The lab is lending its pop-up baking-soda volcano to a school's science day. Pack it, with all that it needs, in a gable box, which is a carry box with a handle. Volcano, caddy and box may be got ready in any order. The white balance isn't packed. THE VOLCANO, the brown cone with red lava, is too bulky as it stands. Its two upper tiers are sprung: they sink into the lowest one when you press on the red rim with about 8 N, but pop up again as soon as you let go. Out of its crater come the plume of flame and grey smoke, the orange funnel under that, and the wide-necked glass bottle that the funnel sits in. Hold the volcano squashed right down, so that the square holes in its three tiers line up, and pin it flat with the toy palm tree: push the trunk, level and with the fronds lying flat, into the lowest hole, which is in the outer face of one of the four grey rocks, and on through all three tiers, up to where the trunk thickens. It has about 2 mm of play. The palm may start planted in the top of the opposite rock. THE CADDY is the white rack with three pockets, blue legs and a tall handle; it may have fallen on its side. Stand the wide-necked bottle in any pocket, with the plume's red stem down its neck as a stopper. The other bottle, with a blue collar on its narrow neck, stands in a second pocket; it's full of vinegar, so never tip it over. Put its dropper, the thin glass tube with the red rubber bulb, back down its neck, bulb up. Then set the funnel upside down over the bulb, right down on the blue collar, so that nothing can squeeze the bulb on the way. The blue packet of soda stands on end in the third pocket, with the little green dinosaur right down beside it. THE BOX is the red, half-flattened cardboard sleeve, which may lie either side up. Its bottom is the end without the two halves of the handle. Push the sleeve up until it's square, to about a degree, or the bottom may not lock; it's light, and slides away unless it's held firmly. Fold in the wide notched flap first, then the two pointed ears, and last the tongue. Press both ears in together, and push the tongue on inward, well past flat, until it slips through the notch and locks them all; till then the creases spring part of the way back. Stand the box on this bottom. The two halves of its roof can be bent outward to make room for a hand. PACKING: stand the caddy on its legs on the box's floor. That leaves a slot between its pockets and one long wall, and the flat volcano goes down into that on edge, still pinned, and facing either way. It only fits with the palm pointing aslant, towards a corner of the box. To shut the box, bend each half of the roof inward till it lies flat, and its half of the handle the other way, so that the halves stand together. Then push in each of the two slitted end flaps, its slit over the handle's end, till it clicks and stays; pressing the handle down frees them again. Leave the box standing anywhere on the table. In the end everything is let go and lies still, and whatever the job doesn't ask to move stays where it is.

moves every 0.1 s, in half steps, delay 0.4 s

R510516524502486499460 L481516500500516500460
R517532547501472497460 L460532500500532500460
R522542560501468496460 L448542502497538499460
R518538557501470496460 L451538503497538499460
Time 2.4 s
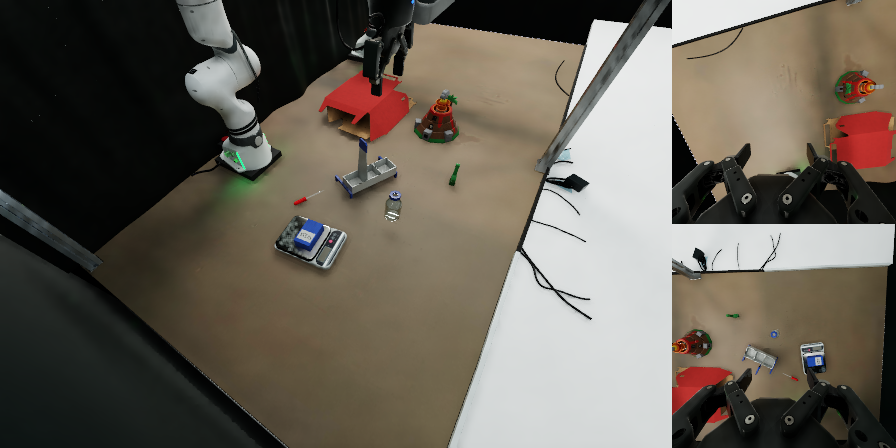C552 R527576399502600499443501418090e429520469 L656579613495600505430500429090e568519690

R517536553503470497460 L455536504497536499460
R522538554503470497460 L454538500497538499467
R520538555503470495460 L452540501497538499476
R518536555501468496463 L453538503498536501485
R518536555501468496473 L452538501498536501494
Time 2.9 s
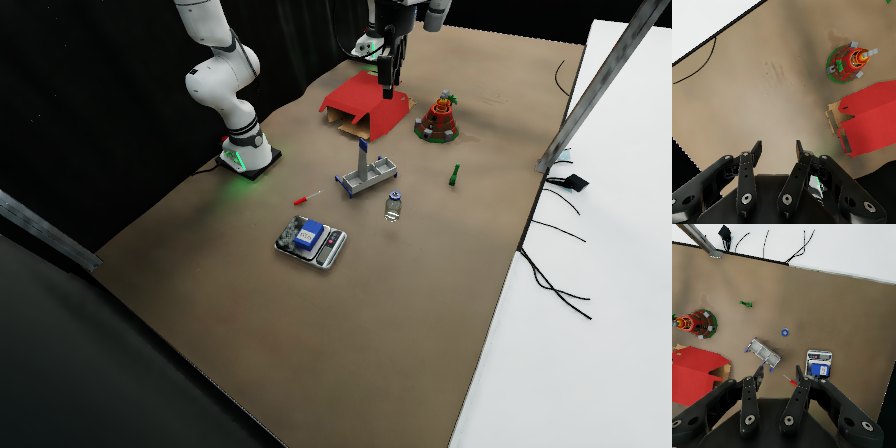C552 R532584411504600502465503406052e427519472 L646587613497600506412500453055e561518694

R522538556501470496483 L454538500497538499500
R522538554503470495493 L453538503497538499500
R518536555503470495500 L453536503498536501500
R520536555502470493500 L454536502498536501500
R520538555500470494500 L454538500497538499500
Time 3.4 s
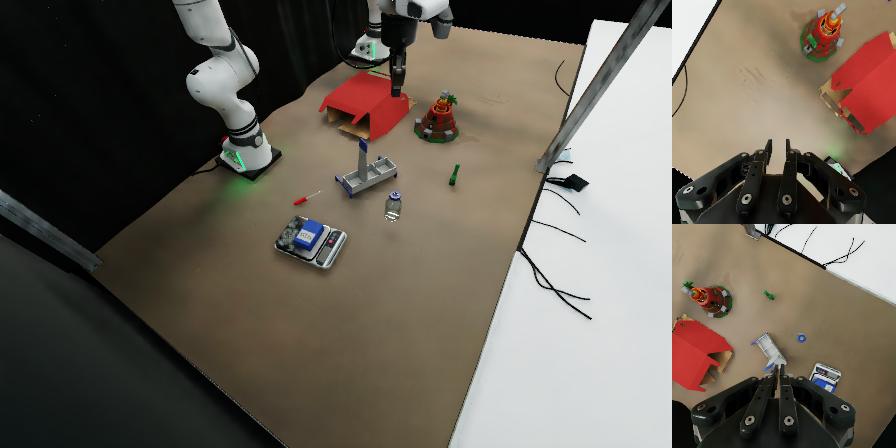C552 R538594426506600505495505400004e426519475 L633597613499600505401499487026e552517699

R520538556500468494500 L452540501497538499500
R520538556501468496500 L452538501498538501500
R522538554503470495500 L454536502498536501500
R521538552500470494500 L454536502498536501500
R522538554499470492500 L453538503498538501500
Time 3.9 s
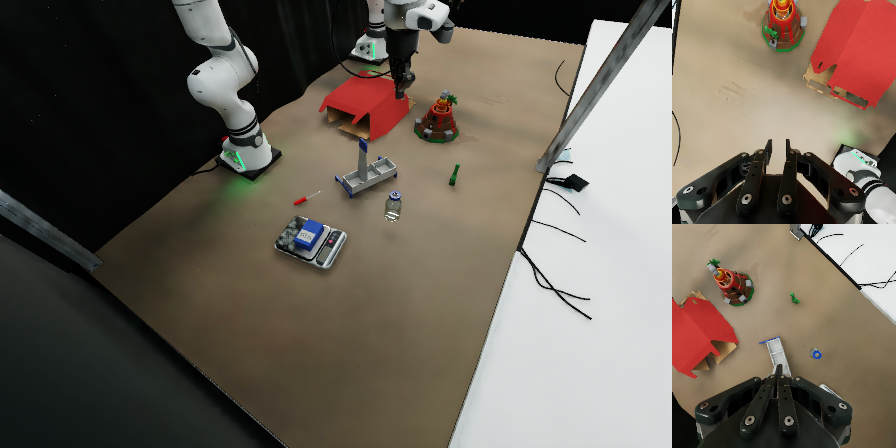C552 R543604441509599508524506403000e426519477 L621607613501600505403500523026e546517705

R520538556500470494500 L452538501498538501500
R522538556502470493500 L454538500498536501500
R523538551502470493500 L452536501498536501500
R522538554499470492500 L453536503498538501500
R520536556499470492500 L453538503496538501500
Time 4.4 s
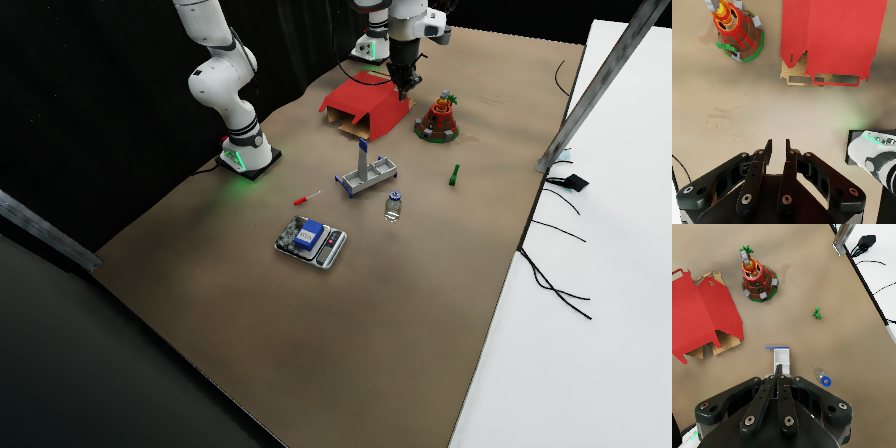C552 R548613456511599511552504414000e429519478 L608616614502600504417499556026e542518710

R522538556499470492500 L454538502496536501500
R522538554500470494500 L454538500499536503500
R522538554500470494500 L454536500501538502500
R522538556499470492500 L453536498499538503500
R523536553499470490500 L454538500498536501500
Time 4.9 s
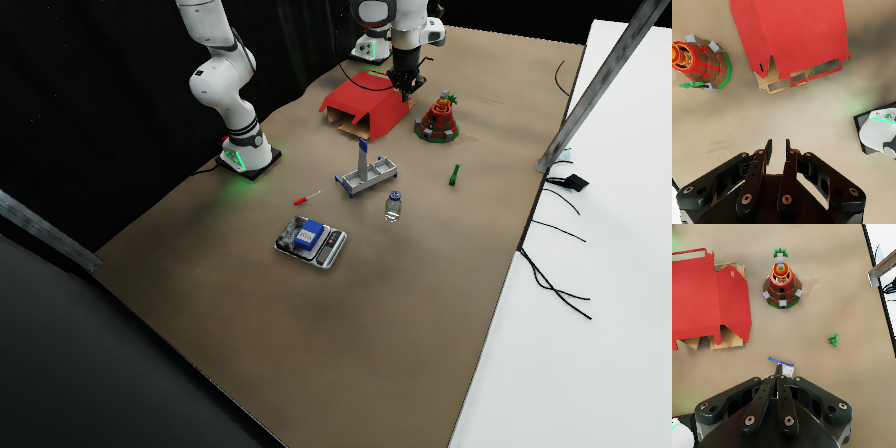C552 R554623471513598515574500433000e433520479 L596626614502600502442500582026e541519715

R522538554499470490500 L452538501498536501500
R522538556499470492500 L454538500498538501500
R522538556499470492500 L454538500499538503500
R524536555499470492500 L454538500499536503500
R523536553499470492500 L453536498499536503500
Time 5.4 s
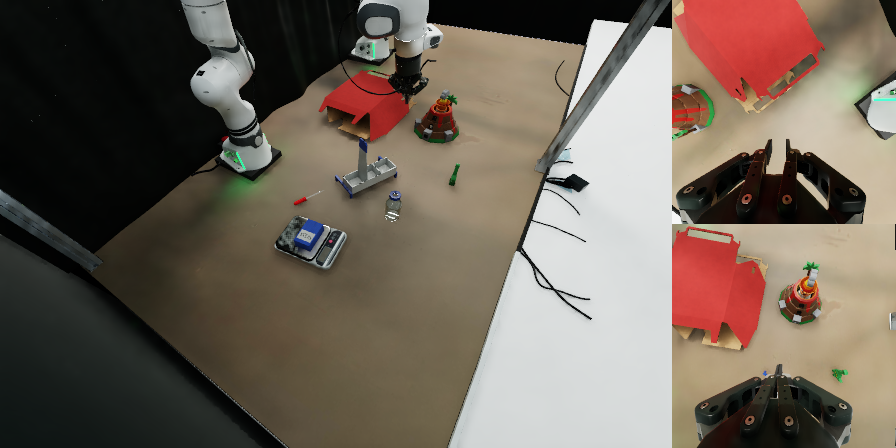C552 R559633485515597518590494457000e440522479 L584636614502600501475499597026e543519716

R523536553499470492500 L456536500499536503500
R523538553499470490500 L456538500501534502500
R524538555498470488500 L456538500501534502500
R522538556496470489500 L453536498498536501500
R522536554497472490500 L456536500498536501500
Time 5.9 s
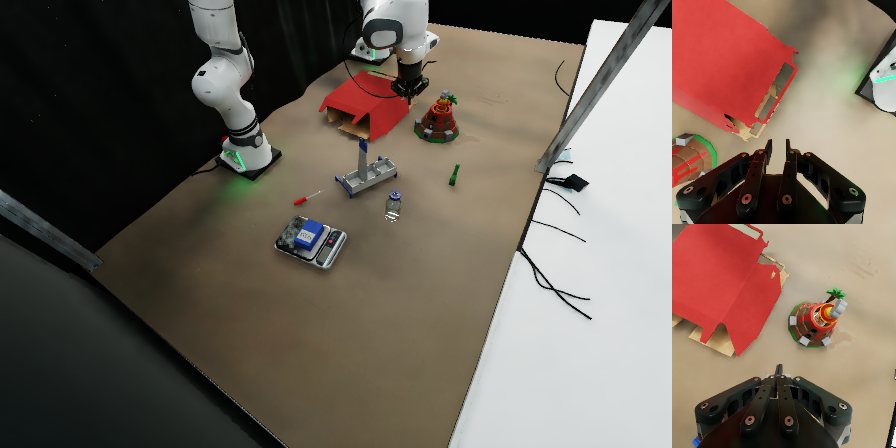C552 R565643500517596522598487485000e448526479 L571646615501600500510499599026e546518715

R523536553499472490500 L456536501499534503500
R525536551499470490500 L461532498501528502500
R523536551497470490500 L468526498501524502500
R523534553497472490500 L477518499500518500500
R523534553498472488500 L483512499498514501500
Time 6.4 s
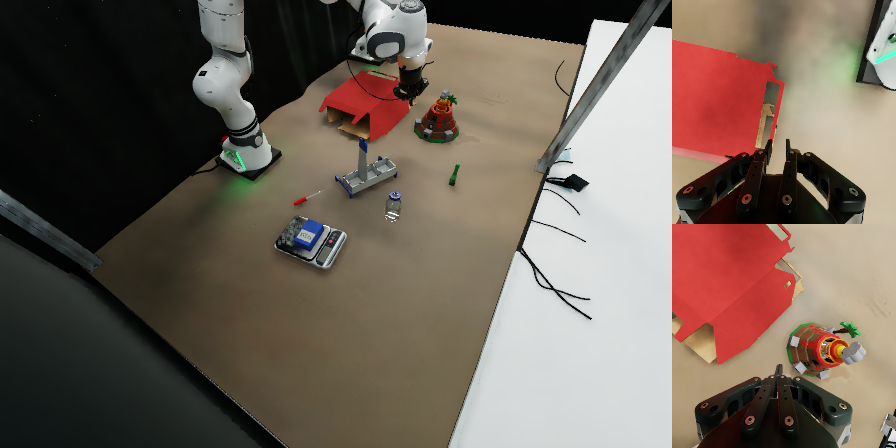C552 R570653515519595525597477513000e457531479 L560655615501600500543499590026e549517710

R522534550498474488500 L492506501498508501500
R522534548497476490500 L496504501
R520530548497476490500
R522530550497476490500
R521532546497476490500
